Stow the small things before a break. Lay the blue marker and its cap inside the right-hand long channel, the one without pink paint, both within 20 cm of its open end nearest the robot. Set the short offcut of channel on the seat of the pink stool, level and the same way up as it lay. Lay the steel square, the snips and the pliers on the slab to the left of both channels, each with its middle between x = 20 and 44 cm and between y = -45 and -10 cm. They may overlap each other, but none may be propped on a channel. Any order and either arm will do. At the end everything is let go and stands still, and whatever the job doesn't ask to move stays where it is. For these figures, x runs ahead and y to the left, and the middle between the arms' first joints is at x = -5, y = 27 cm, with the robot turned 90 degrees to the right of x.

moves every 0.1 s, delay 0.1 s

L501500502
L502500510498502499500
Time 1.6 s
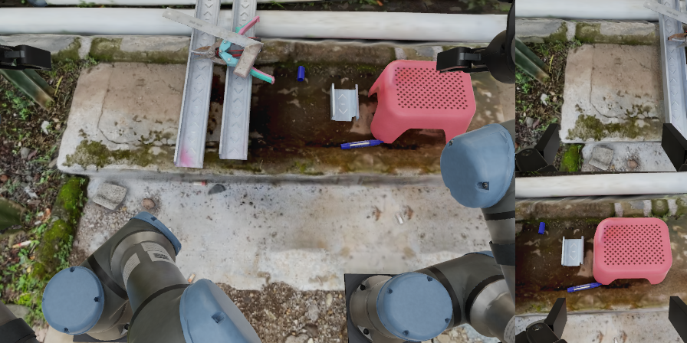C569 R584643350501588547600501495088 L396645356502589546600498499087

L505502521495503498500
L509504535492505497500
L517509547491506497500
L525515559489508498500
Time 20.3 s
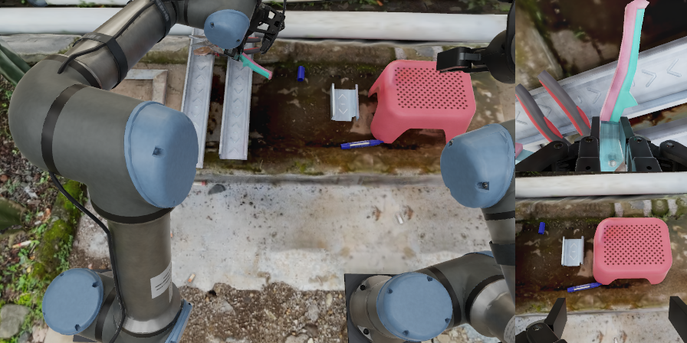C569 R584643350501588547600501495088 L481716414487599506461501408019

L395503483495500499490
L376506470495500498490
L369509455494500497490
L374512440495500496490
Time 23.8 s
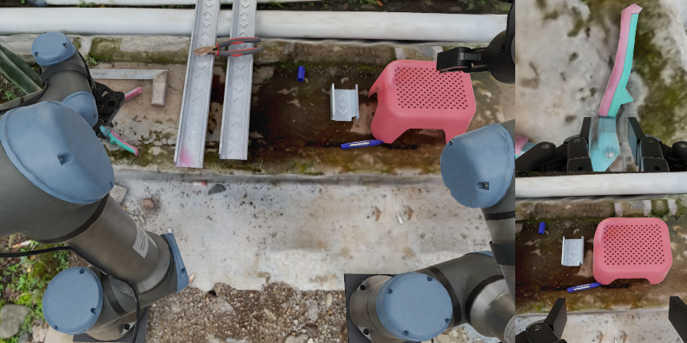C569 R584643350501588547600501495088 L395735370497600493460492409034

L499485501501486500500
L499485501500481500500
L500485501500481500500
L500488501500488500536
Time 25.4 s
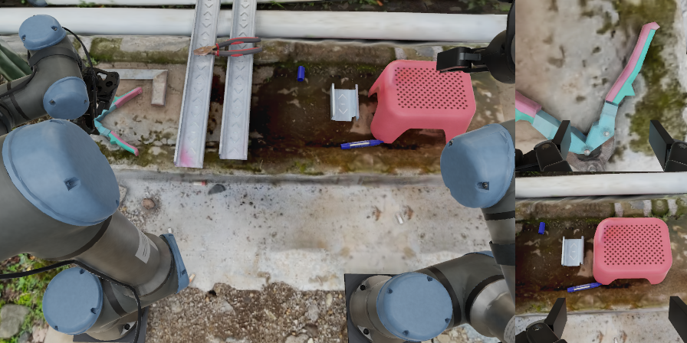C569 R584643350501588547600501495088 L396726373498600493484493401070

L539485564500493502500
L553484572500491502500
L567485575500490502500
L580486574501490502500
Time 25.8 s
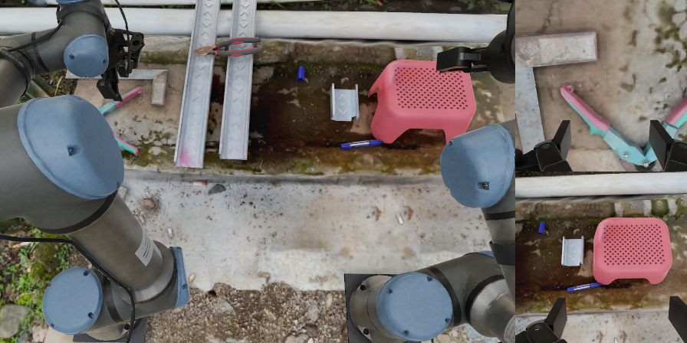C569 R584643350501588547600501495088 L411720396497600494494493400070

L590489568501490502500
L597492559501490502500
L598495548501490502500
L594498537501491502500
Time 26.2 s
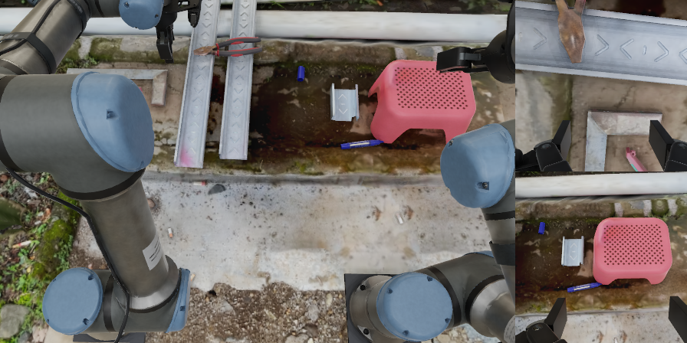C569 R584643350501588547600501495088 L443716419495600495507495400070

L582499526501493502500
L565501517501494501500
L541501509501497501500
L518502503
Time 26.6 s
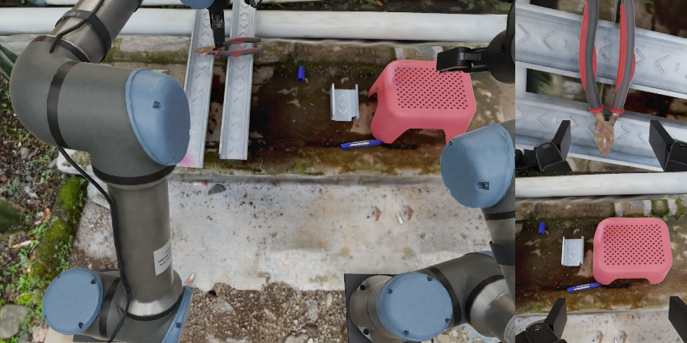C569 R584643350501588547600501495088 L471715428494600496516497401070

L505501500
L500502500
hold
hold
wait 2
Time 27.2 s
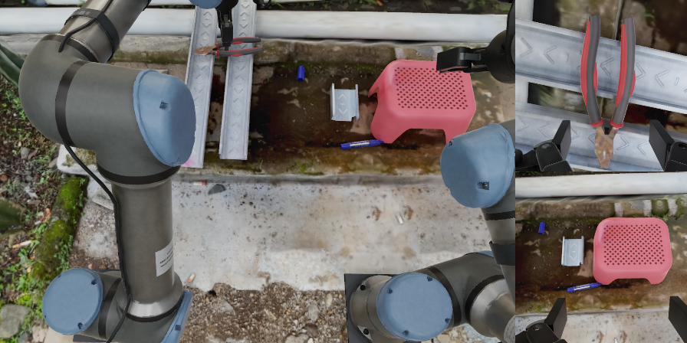C569 R584643350501588547600501495088 L474715429493600496516497401070

hold
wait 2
L499506500500501498500
L498511500500502496500
L498517500499503495500
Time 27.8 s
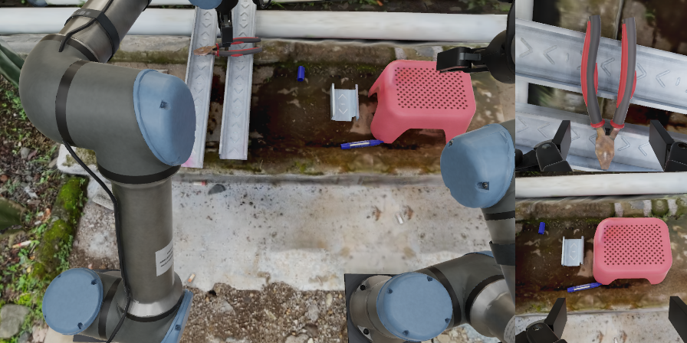C569 R584643350501588547600501495088 L474717429494600496516497401070

L498516500499504495500
L498513500500503496500
L498514499500502497500
L500514499
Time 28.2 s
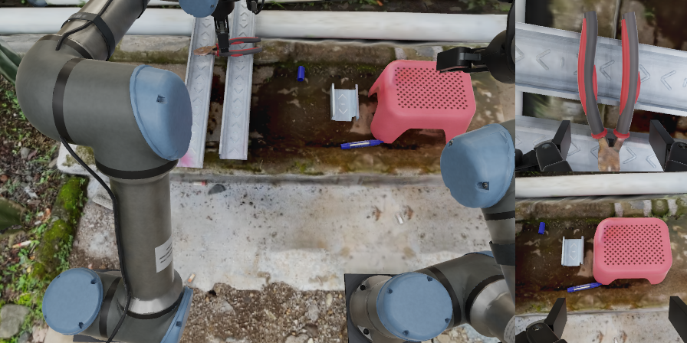C569 R584643350501588547600501495088 L473722429500600496511496401070

L500516499
L500516499
L500512499
L500508499
